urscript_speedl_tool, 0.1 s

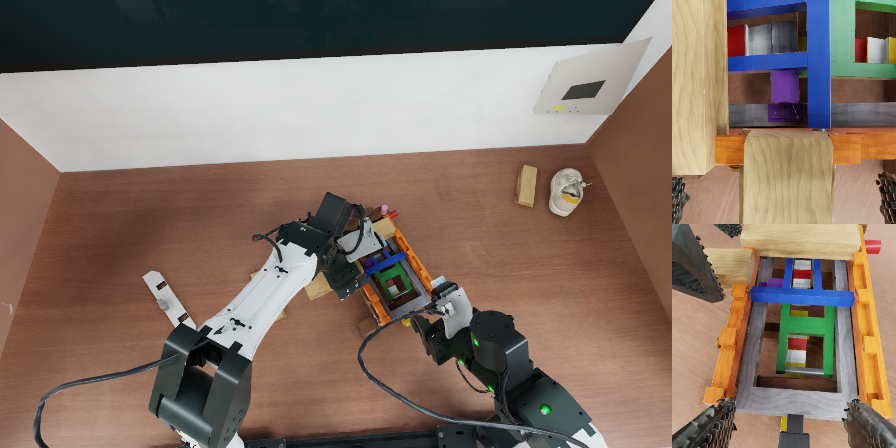R 168 676 186, -41 58 71, 87 0 50, 50. L 23 728 296, 35 92 20, 45 2 -89, 91. Camera 865, -1 88 48, 100 1 0

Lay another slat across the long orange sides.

speedl(in_tool([0.000, 0.000, 0.000, 0.00, 0.00, 0.00]), a=5) # right
rq_move(114) # right
speedl(in_tool([-0.005, 0.003, 0.001, 0.00, 0.00, 0.00]), a=5) # left
rq_move(1) # left
